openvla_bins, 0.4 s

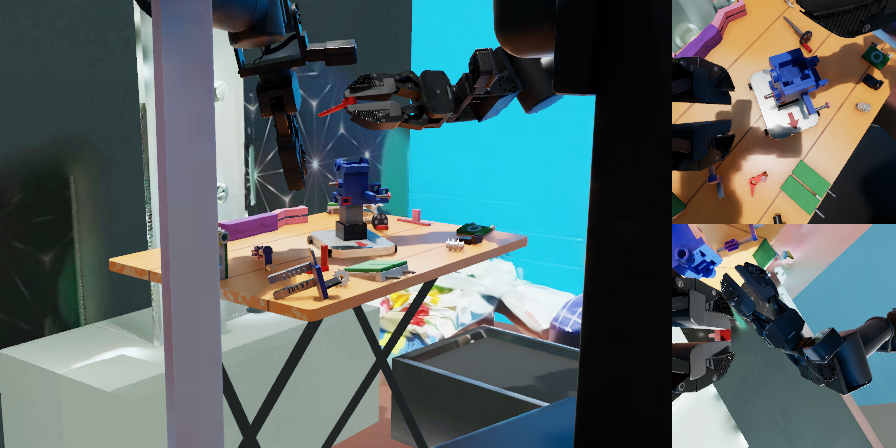R 28 -194 1362, -95 7 -31, -17 -94 30, 14. L -59 -70 1322, 19 90 40, -2 41 -91, 18. Camera 311, 0 -98 -20

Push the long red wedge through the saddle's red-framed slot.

137 149 102 144 152 132 0 129 138 128 120 121 96 62
